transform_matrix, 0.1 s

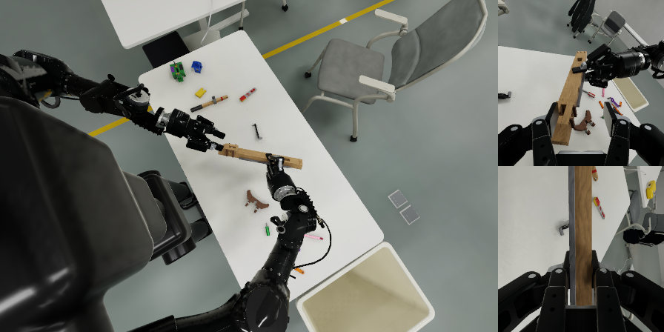R 426 -8 180, 18 80 -57, 38 47 79, 21. L 304 96 252, 66 -64 -40, -40 -75 53, 61. Camera 280 -142 846, 11 21 -97, 89 -46 0
right matrix: -0.906 0.382 0.182 0.426 0.361 0.473 0.804 -0.008 0.220 0.794 -0.567 0.180; gripper: 0.021
left matrix: 0.634 -0.400 0.662 0.304 0.192 -0.747 -0.636 0.096 0.749 0.530 -0.397 0.252; gripper: 0.061

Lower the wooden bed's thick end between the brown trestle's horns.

right matrix: -0.831 0.491 0.260 0.426 0.475 0.386 0.790 -0.003 0.288 0.781 -0.555 0.160; gripper: 0.009
left matrix: 0.634 -0.400 0.662 0.304 0.192 -0.747 -0.636 0.096 0.749 0.530 -0.396 0.252
